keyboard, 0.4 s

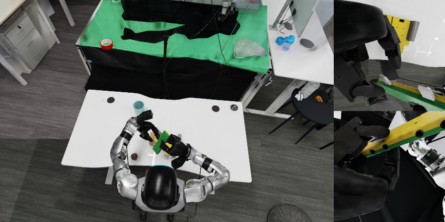R -2 974 395, -65 28 71, -71 -56 -43, 14, tips -8 75 129, -7 98 128, -48 45 63. L -52 1017 418, 47 13 -87, -68 -57 -45, 40, tips 5 -65 132, 4 -111 132, -40 -46 63. Camera 1255, 1 86 51, 100 -2 0

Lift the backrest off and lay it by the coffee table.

R> x14 L> d9 r2 s13 x3
